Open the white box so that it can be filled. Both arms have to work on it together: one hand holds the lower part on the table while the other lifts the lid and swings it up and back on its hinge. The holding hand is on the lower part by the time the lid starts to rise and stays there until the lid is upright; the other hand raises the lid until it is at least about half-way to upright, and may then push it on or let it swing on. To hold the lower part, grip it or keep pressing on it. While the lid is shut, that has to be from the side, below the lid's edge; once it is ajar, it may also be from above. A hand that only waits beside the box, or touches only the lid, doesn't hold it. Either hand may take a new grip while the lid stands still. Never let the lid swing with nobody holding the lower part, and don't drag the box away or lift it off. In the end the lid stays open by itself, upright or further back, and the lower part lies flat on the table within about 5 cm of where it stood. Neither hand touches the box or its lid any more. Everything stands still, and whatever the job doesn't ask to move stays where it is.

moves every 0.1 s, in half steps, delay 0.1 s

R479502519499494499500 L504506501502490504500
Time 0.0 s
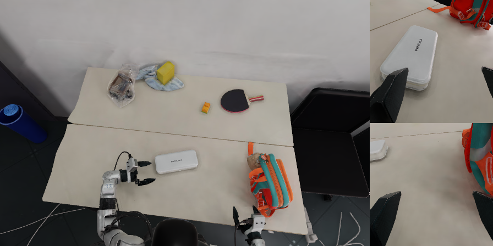C560 R568741288488534593598517506083e551721207 L471736323594526524531472409083e433724265

R457504539500486497500 L507510501503478508500
R427508563498476496500 L511512503506466511500
R413512575497472494500 L513510507509460514500
R403516579496468493500 L516510509510456515500
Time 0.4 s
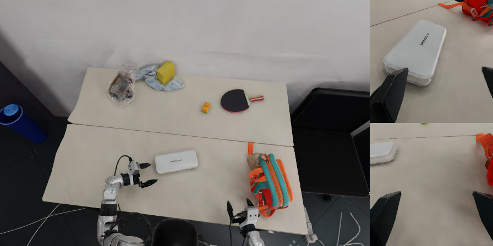C560 R558741298479533592597515517083e554725213 L473740323586531540548475416083e434727260

R403520576493468493500 L514510508510456518500
R402522575493470493500 L513514507509454520500
R404526575493470493500 L510516507509454520500
R404526575493470493500 L511518505508454521500
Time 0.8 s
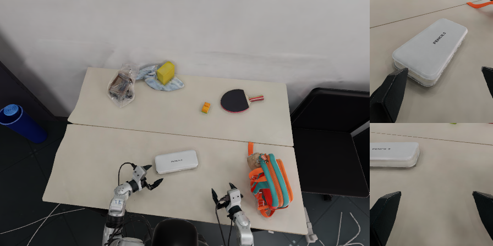C560 R541743313463535586593511535083e559730229 L475743325568536564572485432083e439732252

R406526573491470492500 L514522502508456521500
R406526573491470492500 L514522500508456521500
R406526573491470492500 L514522500508456521500
R425524556493476493500 L511516500506466517500
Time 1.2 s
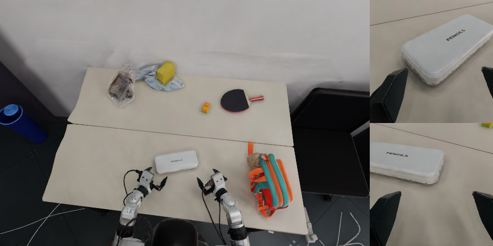C560 R525745327450538578585509551083e558733247 L477747325544539581589496454083e447737247

R449522537494482494500 L511512497503478514500
R474512516498490496500 L508506497502490507500
R486498512503494497500 L510504495
R492492506 L507502496
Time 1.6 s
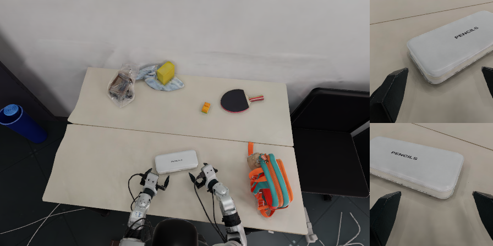C560 R519749331445542572582509557083e556732255 L477748326533540586593501464083e452738245

R494490506 L507502496
R494488506 L507502496
R494488506 L507502496
R496490504 L506500497
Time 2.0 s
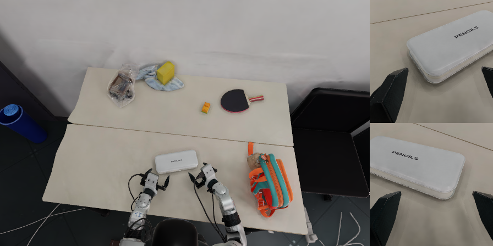C560 R519748332445541573582508557083e556732255 L478748325533540585593501463083e452738245

R497494503 L504498498
hold
hold
hold
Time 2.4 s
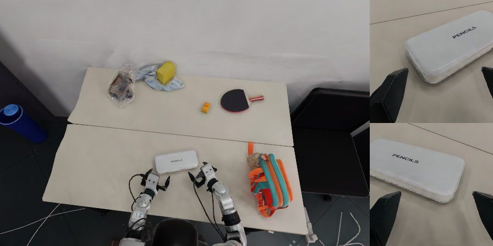C560 R518748332445541573581507558083e555732257 L478748325533540585593501463083e452738245

hold
R492514514500488500500 L500518511
R484528529500476500500 L498536523
R489540529500478500500 L499544527
R495544517497486500500 L504538525
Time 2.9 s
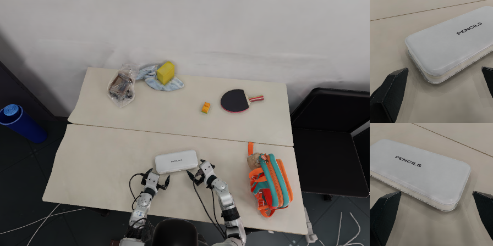C560 R516750336437540567575507566083e555731260 L478753328532541585593502464083e453738246

R492528506497492500500 L509522517
R489514506 L512510511
R486504500 L516502507
R483502498 L519500507
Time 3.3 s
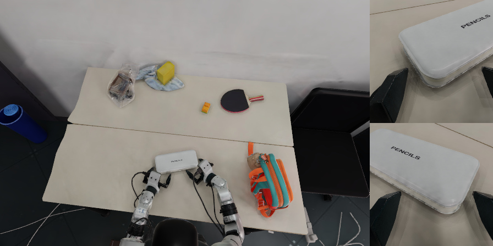C560 R514754337435541564572508569083e553730263 L480756330533541585593501463083e454739247

R480500498 L521500506
R477500498500502500500 L523500508
R480502498500506500500 L517500505
R483500498500510503500 L517500502
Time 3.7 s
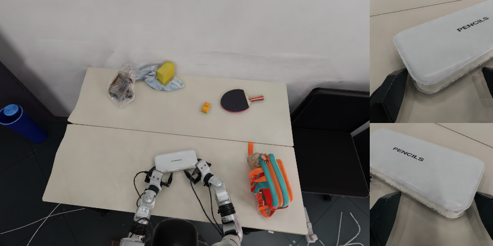C560 R512754337438542567575506566083e552731263 L481756331530540586594503466083e455739248

R484500496500504503500 L517500500
R489498495 L516500498
R489498495 L516500498
R487498493 L516498498
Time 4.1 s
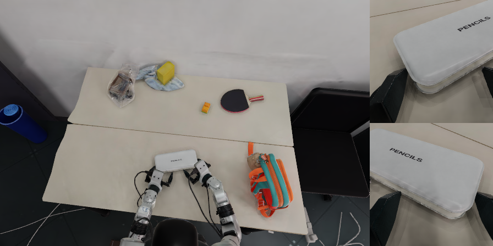C560 R512754337441542569577505563083e551732262 L481756331529540587594504466083e456739248

R487498493 L514498500
R489500495 L513498498
R490500496 L511498497
R490500496 L511498497
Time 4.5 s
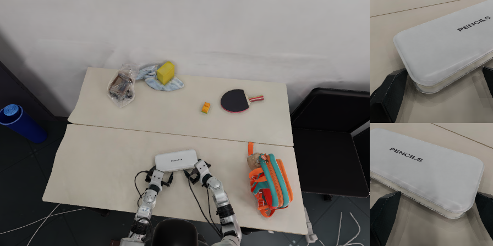C560 R512754337441542569577505563083e551732262 L481756332530541587594504466083e456739249

R493498496 L510498498
R493498496 L510500498
R493498496 L510500498
R493498499 L510500498
R494498497 L508500497
R494498497 L508498497
R494498497 L508498497
R493498499 L508498497
R493498499 L508498497
R494498497 L508500497
R491498497499504501500 L510498495
R491498497499508501500 L510500495
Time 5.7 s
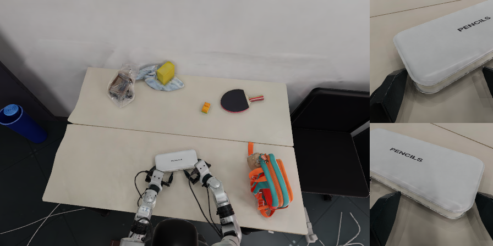C560 R512754337441542569578505563083e551732262 L481756332530540587594504466083e456739249

R490498499500512503500 L510500495
R490498499500512503500 L510498493
R491498497499506504500 L510498493
R493496499494502506500 L511500494
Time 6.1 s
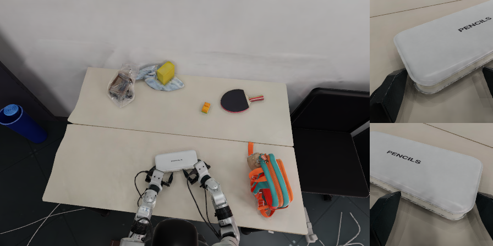C560 R512754337445542573582506557083e550733261 L481756331529540587594504467083e456739249

R494494500493502510500 L513500495
R496494502490502513500 L513500495
R496492502491502516500 L513500495
R494492503489502520500 L511500494
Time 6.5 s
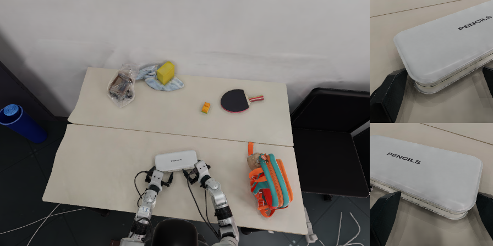C560 R512753337444541572582513556083e549733261 L481756331529540587594504466083e456739248

R494490503488504522500 L511500494
R494490503486504523500 L513500495
R494490503485504524500 L511500494
R496488504487504526500 L511500494
